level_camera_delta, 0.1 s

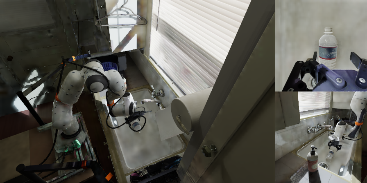R -24 1168 797, 19 98 -7, -87 13 -47, 85. Camera 1091, 0 70 72, 100 0 0

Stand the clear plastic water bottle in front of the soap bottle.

R502497509502501498500
